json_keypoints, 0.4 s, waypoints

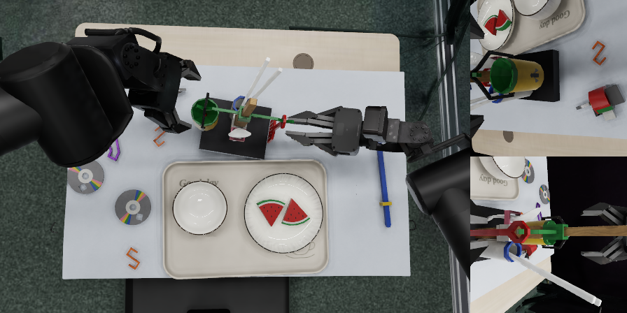R 396 -156 164, 13 90 -42, 99 -15 -1, 19. L 430 44 223, -8 -48 -87, 98 -18 1, 78. Camera 298 16 867, 6 -8 -100, 1 -100 8
{"right": {"points": [380.0, -263.8, 214.4, 376.4, -153.3, 163.9, 415.1, -159.2, 163.3]}, "left": {"points": [439.4, 102.1, 328.0, 477.8, 35.7, 223.5, 381.3, 53.1, 222.9]}}

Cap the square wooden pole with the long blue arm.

{"right": {"points": [372.9, -301.1, 231.4, 368.7, -190.7, 180.3, 409.2, -197.0, 179.8]}, "left": {"points": [439.4, 102.1, 328.1, 478.3, 35.6, 223.7, 381.2, 53.1, 223.0]}}
